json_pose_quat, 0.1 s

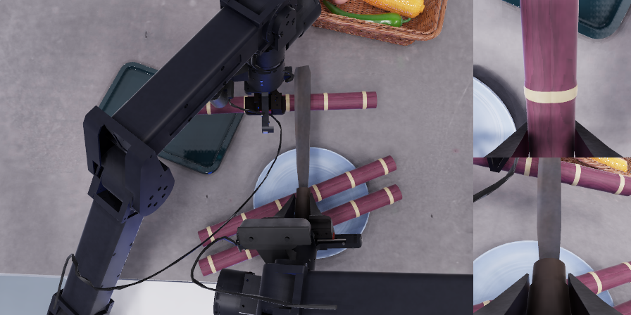R 193 -25 140, 89 -13 -44, -1 -96 27, 26. L 364 33 122, -1 0 -100, 100 4 -1, 28. Camera -13 11 852, 36 9 -93, 5 -100 -7
{"right": {"position": [0.193, -0.025, 0.140], "rotation": [0.117, 0.845, 0.069, 0.517], "gripper": 0.026}, "left": {"position": [0.364, 0.033, 0.122], "rotation": [0.006, -0.694, -0.720, 0.003], "gripper": 0.028}}

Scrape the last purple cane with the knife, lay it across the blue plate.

{"right": {"position": [0.192, -0.053, 0.135], "rotation": [0.141, 0.855, 0.004, 0.499], "gripper": 0.000}, "left": {"position": [0.365, 0.035, 0.123], "rotation": [0.007, -0.695, -0.719, 0.002], "gripper": 0.000}}
